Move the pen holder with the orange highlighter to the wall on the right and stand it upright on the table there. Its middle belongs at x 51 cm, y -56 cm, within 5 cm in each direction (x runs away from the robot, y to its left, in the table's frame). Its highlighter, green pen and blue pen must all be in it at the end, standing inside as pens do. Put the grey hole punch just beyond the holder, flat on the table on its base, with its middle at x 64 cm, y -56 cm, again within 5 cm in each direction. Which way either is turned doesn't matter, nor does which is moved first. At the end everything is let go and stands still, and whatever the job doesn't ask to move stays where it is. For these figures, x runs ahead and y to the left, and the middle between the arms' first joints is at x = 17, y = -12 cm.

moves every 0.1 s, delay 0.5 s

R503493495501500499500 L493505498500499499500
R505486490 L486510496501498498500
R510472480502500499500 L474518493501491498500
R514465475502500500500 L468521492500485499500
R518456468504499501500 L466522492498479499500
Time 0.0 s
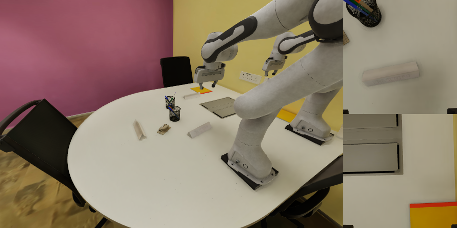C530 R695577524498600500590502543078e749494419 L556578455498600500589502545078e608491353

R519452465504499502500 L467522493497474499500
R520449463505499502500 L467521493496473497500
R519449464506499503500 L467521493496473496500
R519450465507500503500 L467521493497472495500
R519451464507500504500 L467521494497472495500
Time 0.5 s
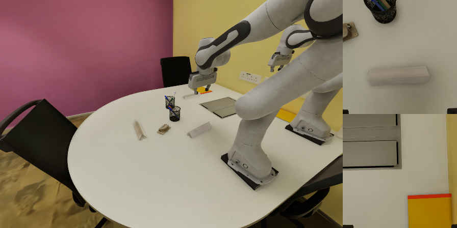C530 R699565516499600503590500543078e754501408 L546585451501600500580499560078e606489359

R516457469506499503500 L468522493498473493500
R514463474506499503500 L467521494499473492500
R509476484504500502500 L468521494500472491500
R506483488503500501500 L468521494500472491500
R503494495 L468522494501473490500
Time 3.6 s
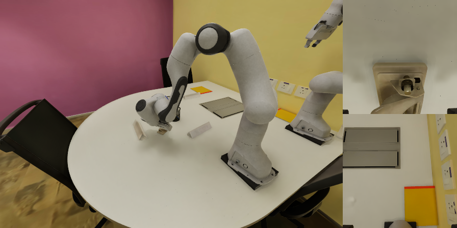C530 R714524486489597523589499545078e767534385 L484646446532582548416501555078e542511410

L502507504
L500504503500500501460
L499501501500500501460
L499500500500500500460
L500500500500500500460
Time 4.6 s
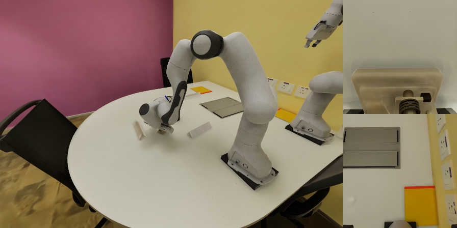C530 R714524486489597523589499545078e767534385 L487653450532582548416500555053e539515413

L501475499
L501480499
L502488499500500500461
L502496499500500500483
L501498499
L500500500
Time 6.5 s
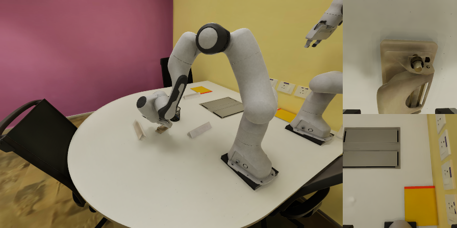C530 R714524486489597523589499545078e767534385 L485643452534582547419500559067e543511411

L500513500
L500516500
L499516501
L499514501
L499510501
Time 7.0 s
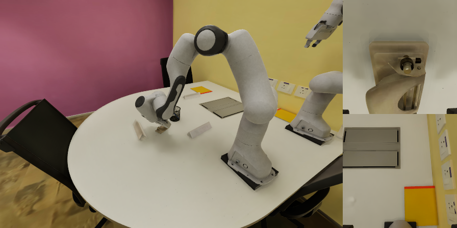C530 R714524486489597523589499545078e767534385 L484645453535582545421500561077e541513412

L500508500
L499504500501501500460
L499501500501501500460
L499499501500500500460
L500499501500500500460
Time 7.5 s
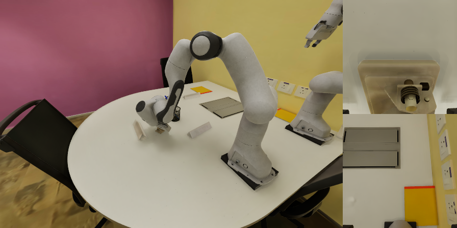C530 R714524486489597523589499545078e767534385 L484652453535582545421500562077e538517414

L501499501500500500460
L500499500500500500460
L500493499
L500487499
L501480500
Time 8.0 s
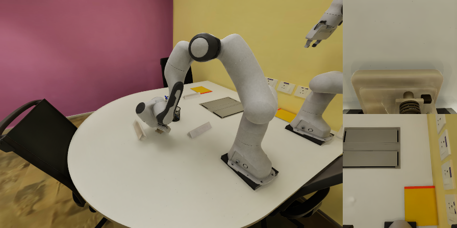C530 R714524486489597523589499545078e767534385 L484653453535582545422500562054e538518414

L501477499
L501482499
L501487500
L502496500
hold
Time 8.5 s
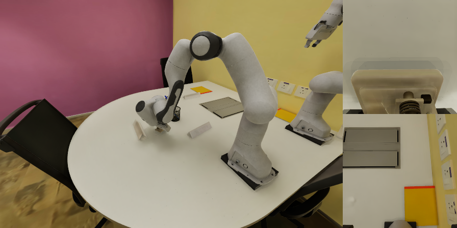C530 R714524486489597523589499545078e767534385 L483649453535582545421499562054e539516413

hold
hold
hold
hold
L501491500
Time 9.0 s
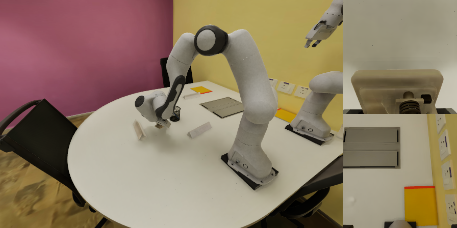C530 R714524486489597523589499545078e767534385 L484643453535582545422500562054e542512412

L501482500
L504466502
L508458503
L521450509
L531448514
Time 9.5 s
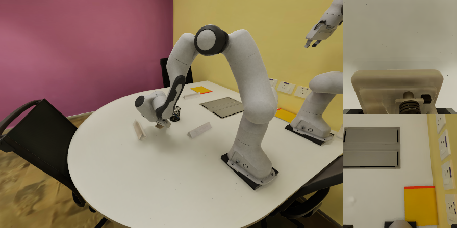C530 R714524486489597523589499545078e767534385 L484643453535582545422500562054e544510411

L543455520
L548464523
L554477526
L556482528499501500490
L557489529
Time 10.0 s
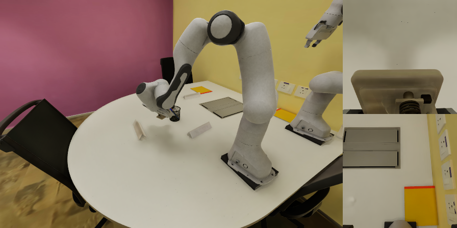C530 R714524486489597523589499545078e767534385 L491620457536581546422500562054e556499405

L556493529
L557498530
L558499530500500501490
L557500530
L557500530
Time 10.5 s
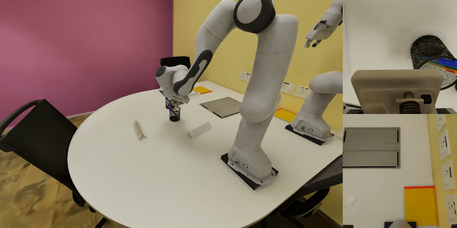C530 R714524486489597523589499545078e767534385 L517607470537582544423501563054e574489397

L558500530501500501490
L558500531
L557500531
L556501531500500501490
L556502532
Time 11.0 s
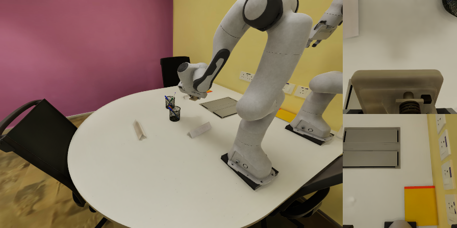C530 R714524486489597523589499545078e767534385 L551605487538582544423501564054e586487395

L556501532
L557501532500500500490
L557501532
L557501533
L557501533500500501490
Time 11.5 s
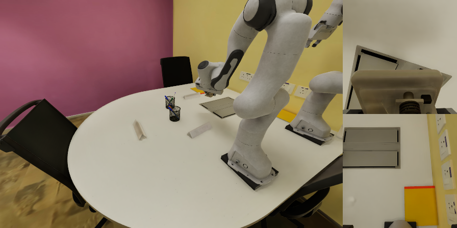C530 R714524486489597523589499545078e767534385 L582605502538582544424500565054e592488400

L558501532
L556501533
L557500533500500500490
L557500533
L557501533501501500490
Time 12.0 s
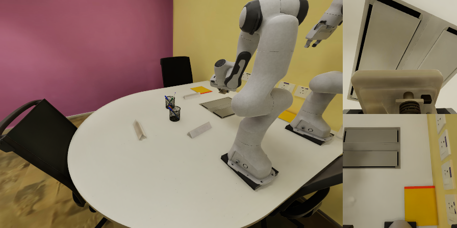C530 R714524486489597523589499545078e767534385 L613605518538582543425500566054e596492412

L557501533
L557501533
L557500534
L558502534
L558503534499501501490
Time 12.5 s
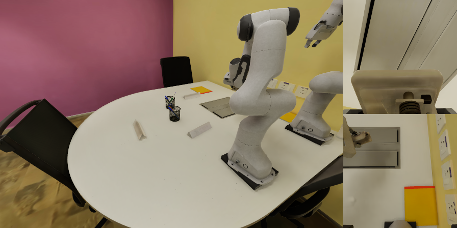C530 R714524486489597523589499545078e767534385 L644605533539582542426500567054e603500425

L557510533
L555516534
L549531531
L546540529
L535551523
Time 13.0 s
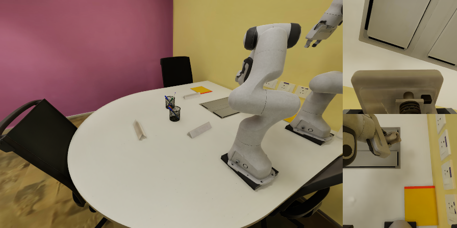C530 R714524486489597523589499545078e767534385 L676606548539582542427500568054e619513436

L528556519
L516556513
L510551509
L504538506
L502529504
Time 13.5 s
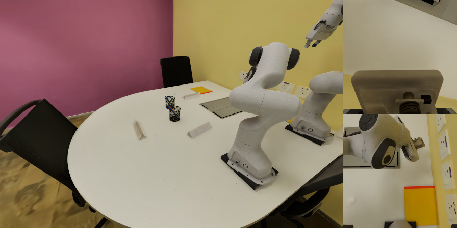C530 R714524486489597523589499545078e767534385 L701623561539582541427500568054e634538445

L500519503
L500515502
L500510502
L500508502
L499505502
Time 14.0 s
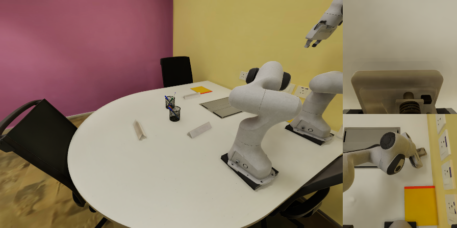C530 R714524486489597523589499545078e767534385 L706648564538583541427500568054e639563449

L499505502
L499503501500500499525
L500502501500500499525
L499502500500500499524
L499501501500500500505
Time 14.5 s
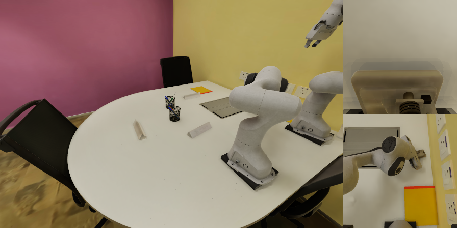C530 R714524486489597523589499545078e767534385 L706653565538582542427500568054e639570449

L499501501
L499501501
L499502500
hold
hold
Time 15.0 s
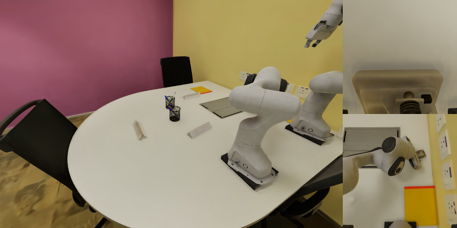C530 R714524486489597523589499545078e767534385 L706653565539582541427500569079e638571449

hold
hold
hold
hold
L496493496
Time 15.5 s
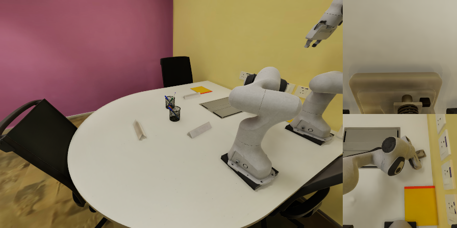C530 R714524486489597523589499545078e767534385 L706653565539582541427500568077e638567449

L493485493
L484471484
L478464479
L463464471
L453467468
L444474467499500501500
L442477469498500502500
L441483470496500503500
L440485470495500504500
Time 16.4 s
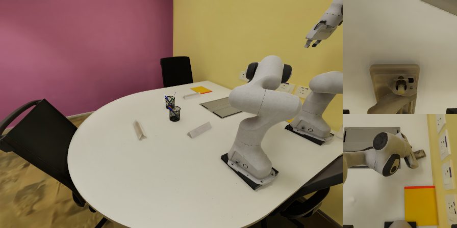C530 R714524486489597523589499545078e767534385 L699641559539582542427500568077e635550449

L440488471495500504495
L440489472495500504495
L439491472495500504493
L439491472494500505500
L439491472494500505493
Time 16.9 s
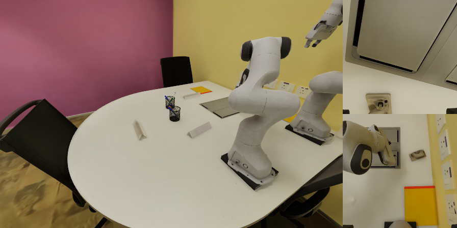C530 R714524486489597523589499545078e767534385 L667628543535585538427500568077e617519443

L440492473494501505494
L439492473495500504495
L438492473494500504500
L439491472494500505492
L439491473494500505500
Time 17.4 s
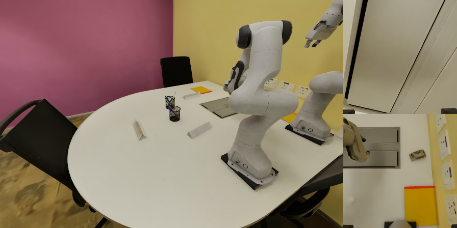C530 R714524486489597523589499545078e767534385 L635623530528591530427500568062e604505432

L440491473495500505492
L440492473495500504500
L440492473494500504493
L439492474494500505500
L439491474494500505493
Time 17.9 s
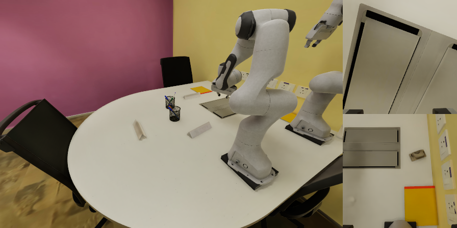C530 R714524486489597523589499545078e767534385 L603619517519596521427500568049e596496421

L440491473495500504500
L440492473495500504494
L440492473495500505500
L441494474494500504500
L441495475494500504500
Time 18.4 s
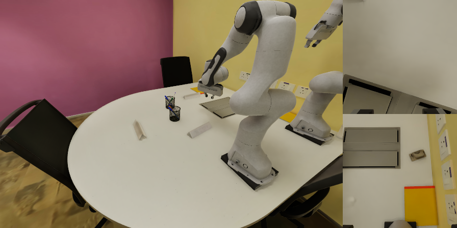C530 R714524486489597523589499545078e767534385 L574615505512598513427499568039e590492412

L439501475496500503500
L440506475497499502500
L450514479
L460518484
L480521493
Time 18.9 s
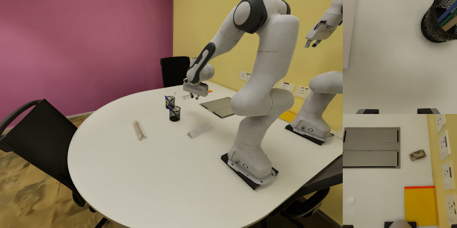C530 R714524486489597523589499545078e767534385 L538611491502600503427500569030e583491408

L490521497
L499510500
L499502500
L499498499
hold
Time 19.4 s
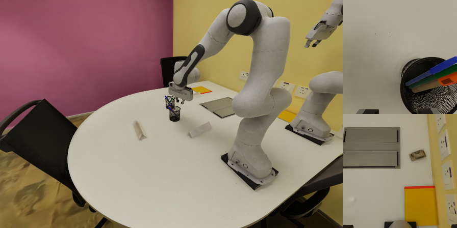C530 R714524486489597523589499545078e767534385 L514618481500600500427500568030e577493412

hold
hold
hold
L501507502
L502515504
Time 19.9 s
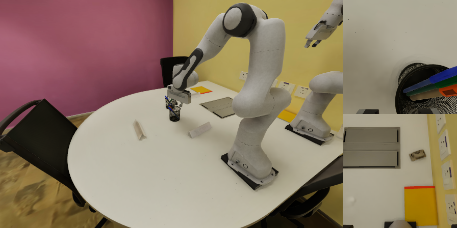C530 R714524486489597523589499545078e767534385 L514621481500600500427500568030e575495415

L502521505
L500522503
L499517501
L498515501
L499513502
L499512501
